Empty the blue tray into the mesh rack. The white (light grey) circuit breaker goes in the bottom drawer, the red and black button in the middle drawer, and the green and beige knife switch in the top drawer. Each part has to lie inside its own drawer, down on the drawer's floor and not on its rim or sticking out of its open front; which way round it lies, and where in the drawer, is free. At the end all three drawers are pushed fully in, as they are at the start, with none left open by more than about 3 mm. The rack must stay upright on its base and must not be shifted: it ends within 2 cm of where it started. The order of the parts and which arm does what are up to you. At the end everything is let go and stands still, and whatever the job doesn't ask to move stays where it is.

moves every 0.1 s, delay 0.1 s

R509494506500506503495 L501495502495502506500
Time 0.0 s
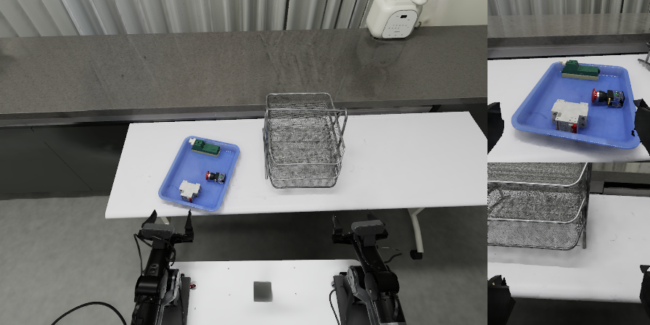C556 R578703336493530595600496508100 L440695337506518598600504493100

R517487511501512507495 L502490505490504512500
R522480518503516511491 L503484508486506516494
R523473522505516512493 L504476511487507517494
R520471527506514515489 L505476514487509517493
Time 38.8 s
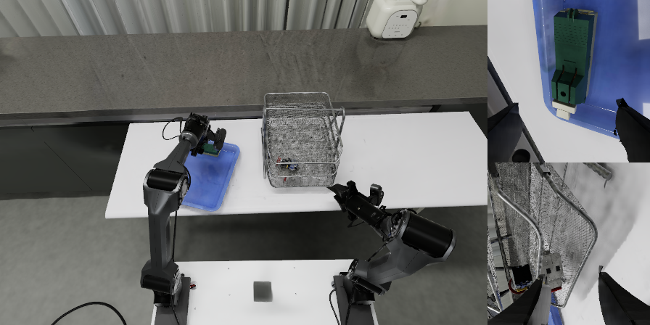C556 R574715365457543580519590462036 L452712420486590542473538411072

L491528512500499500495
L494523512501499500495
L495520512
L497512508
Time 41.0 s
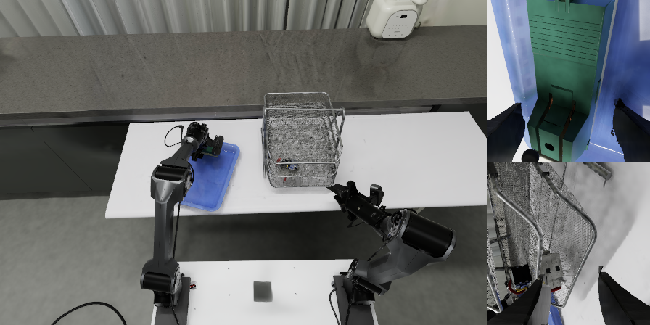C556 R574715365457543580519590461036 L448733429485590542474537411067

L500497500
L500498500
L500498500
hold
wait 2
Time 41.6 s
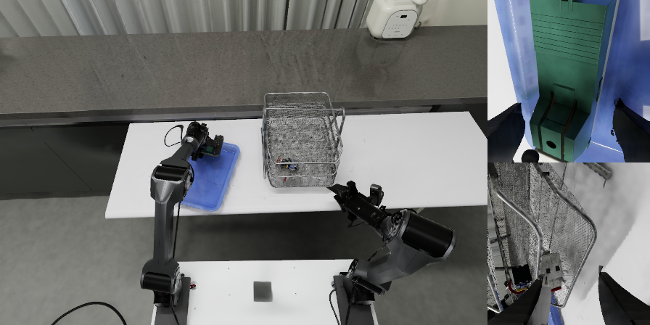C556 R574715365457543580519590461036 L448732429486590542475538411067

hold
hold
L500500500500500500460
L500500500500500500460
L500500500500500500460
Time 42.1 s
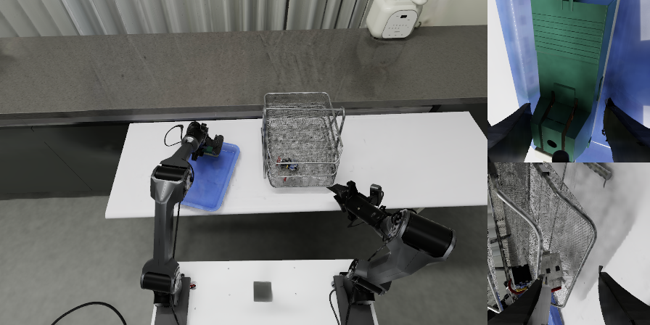C556 R574715365457543580519590461036 L448732429485589542474538411048

L501504499499500500460
L501503499499500500460
L500503499499500500460
L500502499
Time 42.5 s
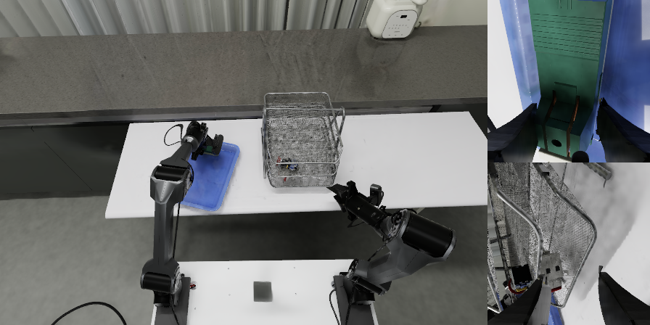C556 R574715365457543580519590461036 L448732429485589543474538411043

L501502499
L500502499
L500502499
L500502499
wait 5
L501478499
L501456499
L512441492502501499490
L524429487506503498490
L537432479508504497490
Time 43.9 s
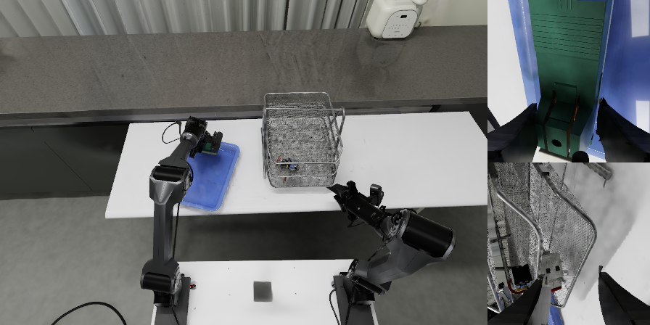C556 R574715365457543580519590461036 L447723426484591539474534410043

L547442471508506496490
L551453466507505495490
L551457465507505495490
L549457466507505496490
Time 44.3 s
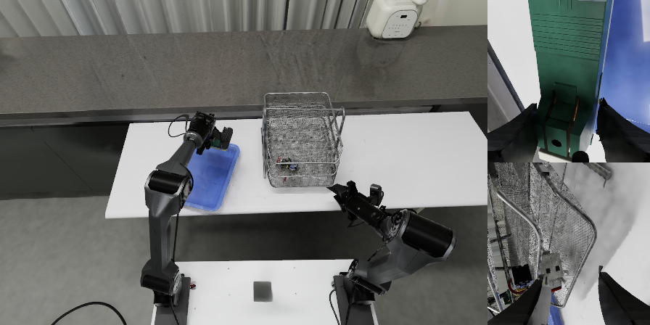C556 R574715365457543580519590461036 L459708418488589544470539413043

L549456466507505496490
L547457466507505496490
L546458466508504496490
L547459466508504497490
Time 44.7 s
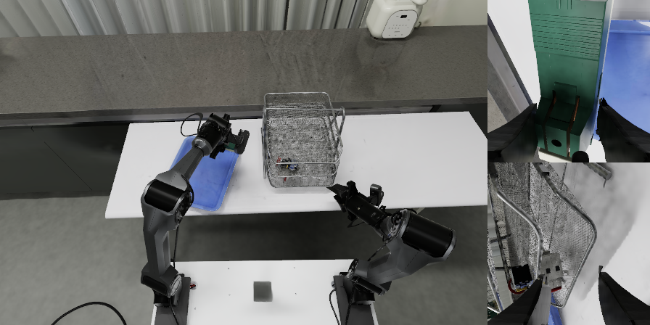C556 R574715365457543580519590461036 L477693405496587550466545418043

L548460467507505497490
L545466475507505497490
L542470484507504497490
L540471491508503496490
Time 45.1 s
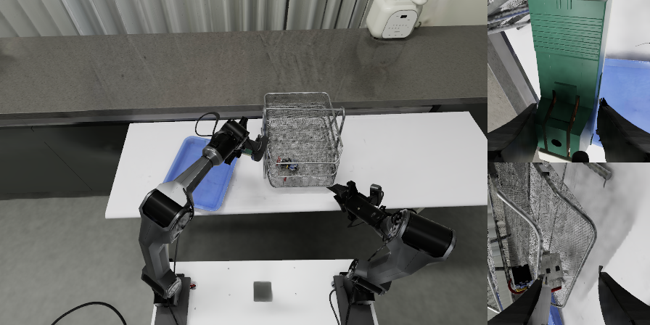C556 R574715365457543580519590461036 L492683393501585553462549422043

L527478497507502497490
L529484503506502497490
L535489508506503498490
L542488512506503498490
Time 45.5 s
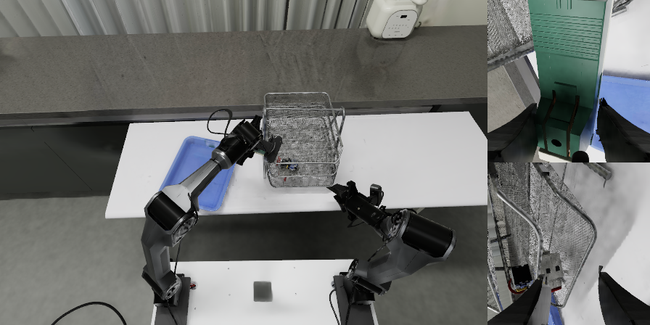C556 R574715365457543580519590461036 L501678389505583556461553425043

L532490509506503498490
L532493514508503496490
L533494520510503494490
L540493526513503492490
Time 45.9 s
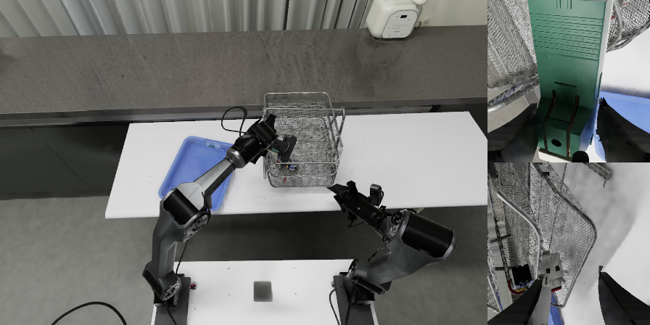C556 R574715365457543580519590461036 L513678391508581558459556428043

L531491521512503493490
L534490521512503493490
L536488525513504492490
L542487529514504491490
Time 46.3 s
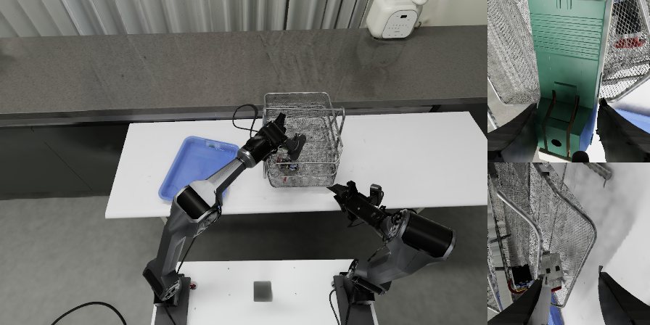C556 R574715365457543580519590461036 L523681397512577563459562432043

L532486522512503492490
L529494519509503494490
L527498518508503495490
L527500519508503496490
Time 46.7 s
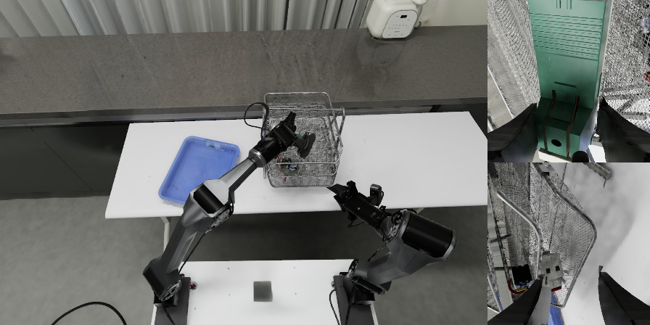C556 R574715365457543580519590461036 L532685403516573566460566436043

L522497514507503497490
L515495509505503498490
L508492505503502499490
L506490503503502498490
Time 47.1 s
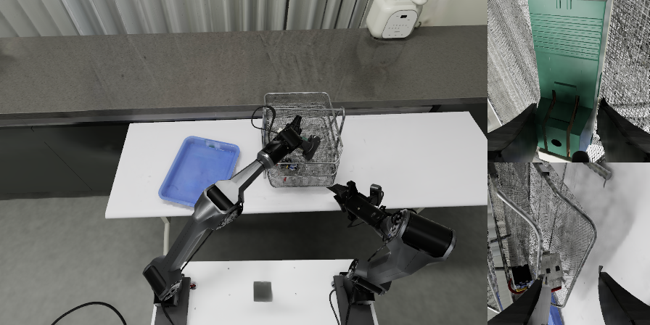C556 R574715365457543580519590461036 L537693406516574565458565437043

L505489502503502498490
L505488502503502497490
L505489502503501497490
L505492502502501497490
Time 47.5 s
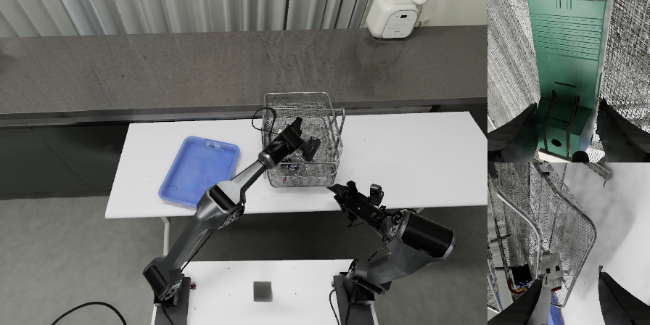C556 R574715365457543580519590461036 L537694406515575564456563436043

L506494502502501498490
L505496502
L505496502
L505496502
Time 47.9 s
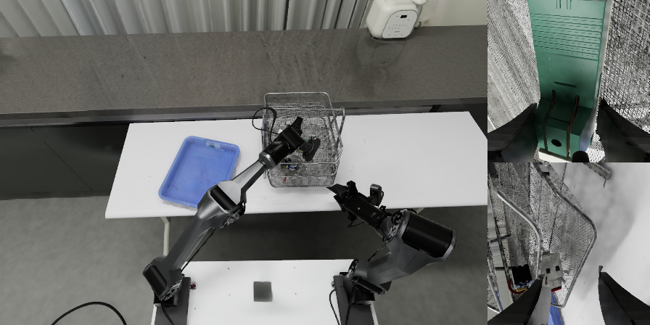C556 R574715365457543580519590461036 L537694407515575564455563436043

L505496502501501497490
L505496502
L505495501502501498490
L506495501502500497490
L505496501502500497490
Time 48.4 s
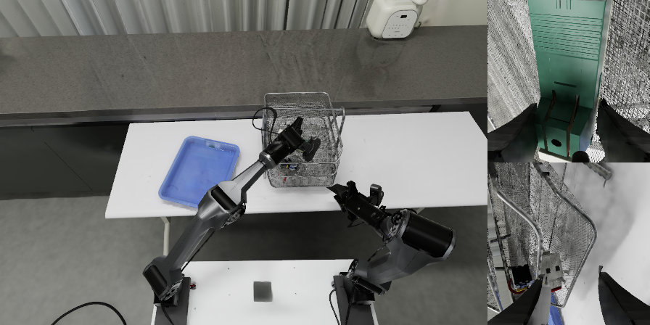C556 R574715365457543580519590461036 L537694407515575564454563437043

L504496502502500497490
L503496501
L501497500
L500497500
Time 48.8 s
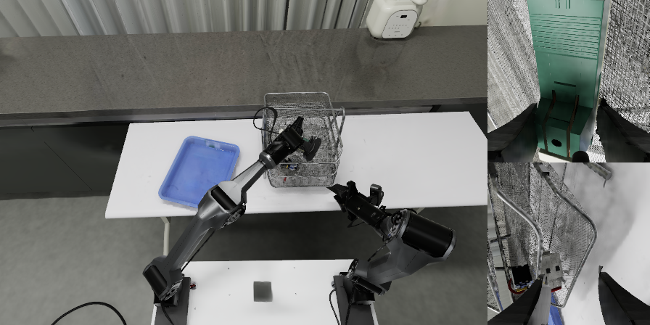C556 R574715365457543580519590461036 L539694407516574565456564437043

L500497500
L499497500
L499497500
L499498500
L499498500
L499498500
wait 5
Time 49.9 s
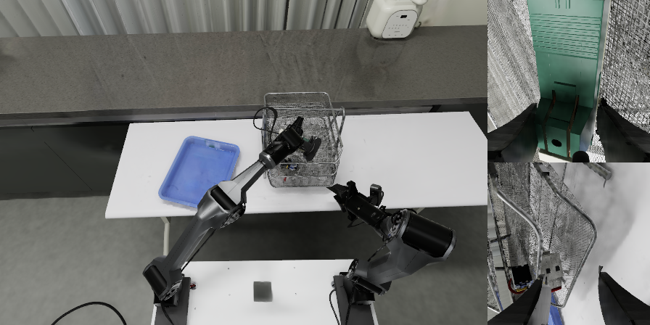C556 R574715365457543580519590461036 L539694407517574565456564437043

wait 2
L500499500500500500524
L500499500500500500524
L500499500500500500520
hold
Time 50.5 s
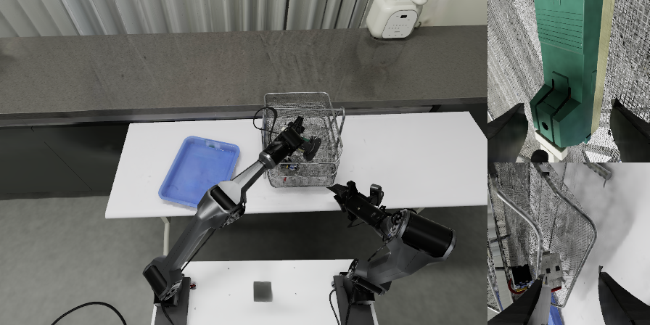C556 R574715365457543580519590461036 L539694407517574565456565437064

hold
hold
hold
L497483492502500499500
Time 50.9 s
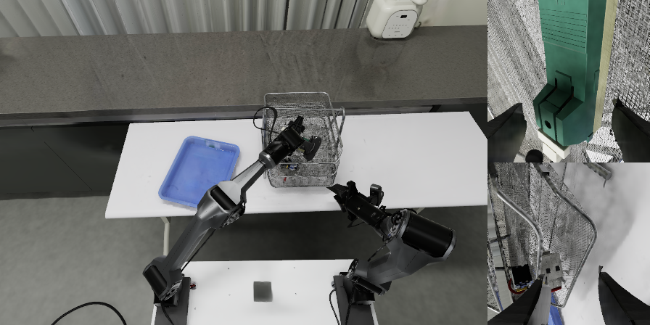C556 R574715365457543580519590461036 L539694407517574565457565437065

L495466484504500497500
L486460473504500497500
L480461467504500498500
L479476471504500498500
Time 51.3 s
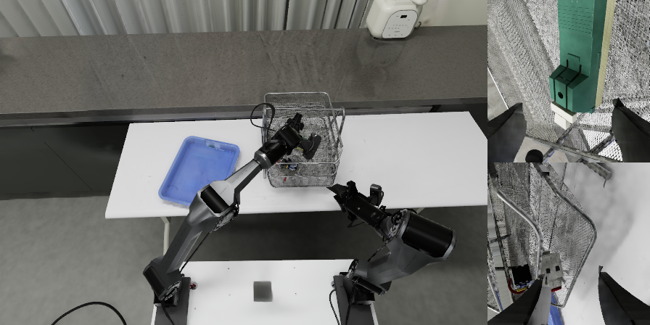C556 R574715365457543580519590461036 L535683401519572567459567439065

L484489480504500498500
L489499487503501499500
L493504491503501500500
L495505493
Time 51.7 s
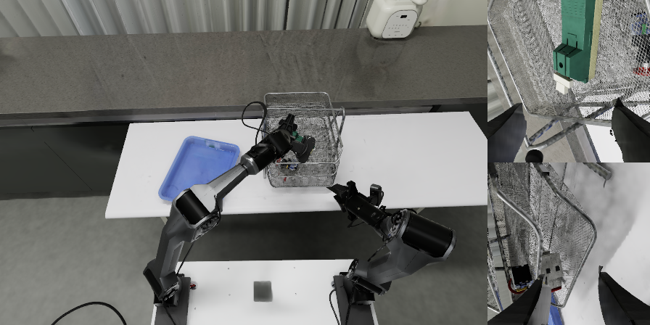C556 R574715365457543580519590461036 L529676394521569569462571441065

L496505495502500500500
L497505496
L497506496
L497506495502501501500
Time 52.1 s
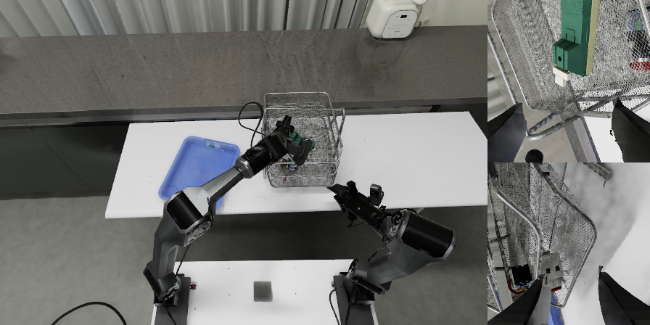C556 R574715365457543580519590461036 L527674391522567570463573442065

L498508497
L500509499
L502510501
L502511502
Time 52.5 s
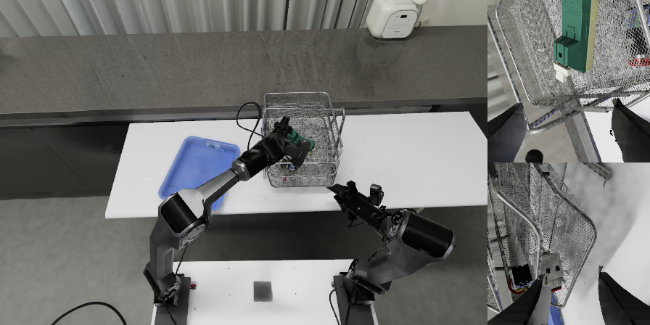C556 R574715365457543580519590461036 L526673390523566572464574443065

L502511502
L502511502
L502510502
L502508502
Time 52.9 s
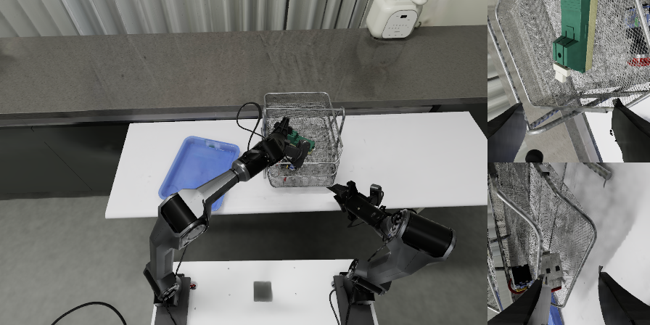C556 R574715365457543580519590461036 L526673390523566572463574444065

L502508501
L501506501
L500503500
hold
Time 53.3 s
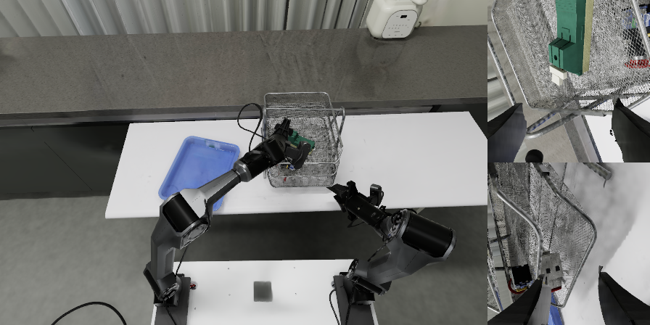C556 R574715365457543580519590461036 L526675390523566572462574444065

hold
hold
hold
hold
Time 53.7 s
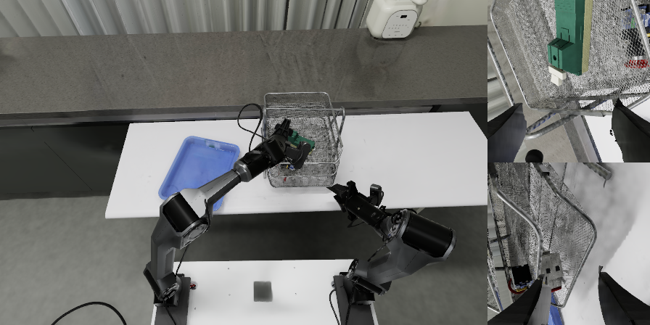C556 R574715365457543580519590461036 L526675390522566572462574444065

hold
hold
hold
hold
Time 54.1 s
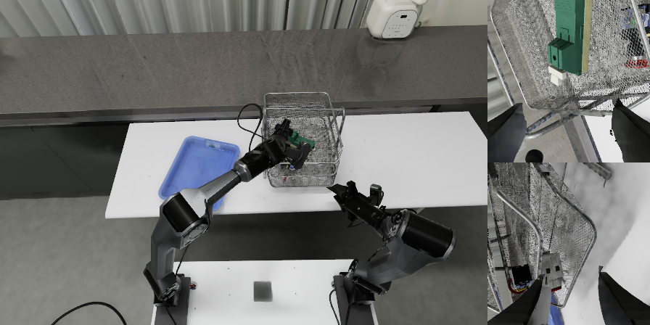C556 R574715365457543580519590461036 L526675390522566571462574444065

hold
hold
hold
hold
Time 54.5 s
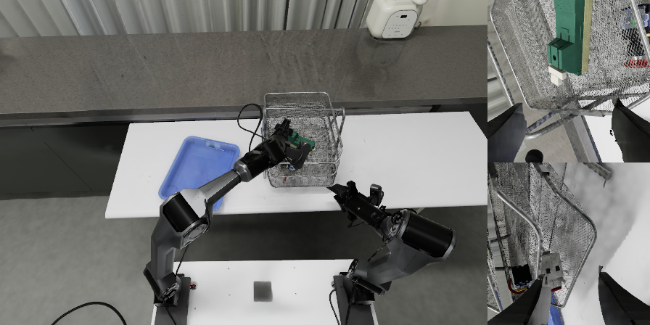C556 R574715365457543580519590461036 L526675390522566571462573444065

done
